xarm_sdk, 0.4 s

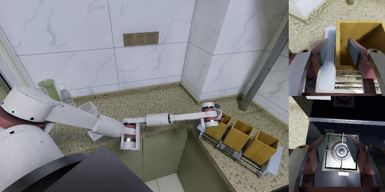R 656 -506 237, 48 -28 -83, -50 -86 0, 40. L 801 99 143, 71 -6 -70, -7 -100 0, 39. Base. Head 41 37. Camera 94 36 728, 60 52 -60, 65 -76 0
right.set_servo_cartesian([656.4, -505.8, 236.8, -179.9, -34.1, -30.2])
right.set_gripper_position(436)
left.set_servo_cartesian([800.9, 98.5, 143.1, 179.6, -45.5, -4.0])
left.set_gripper_position(421)
base.move(0.0, 0.0, 0.0)
head.move(40.7, 37.1)

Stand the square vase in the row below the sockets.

right.set_servo_cartesian([656.4, -505.9, 236.7, -179.9, -34.1, -30.3])
right.set_gripper_position(446)
left.set_servo_cartesian([793.4, 100.0, 155.4, 179.7, -45.4, -3.7])
left.set_gripper_position(437)
base.move(-0.1, 0.0, 0.0)
